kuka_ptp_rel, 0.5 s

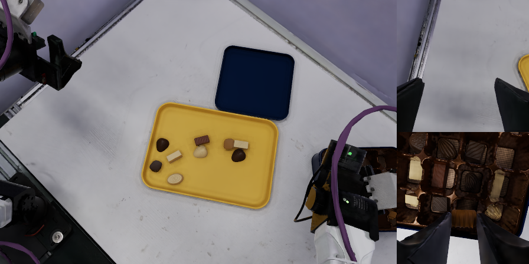R joints 23 127 105 -45 35 54, 487 -180 75, 51 -41 -76, -62 -78 0, 29. L joints 28 58 52 -27 14 9, 293 421 223, 84 17 -51, 20 -98 0, 86. Camera 247 -6 762, 19 20 -96, 68 -73 -2

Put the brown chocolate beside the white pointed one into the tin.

R: PTP_REL {A1 0.08, A2 0.16, A3 -1.34, A4 1.41, A5 0.03, A6 0.08}
R: GRIP(18.9)
L: GRIP(86.4)
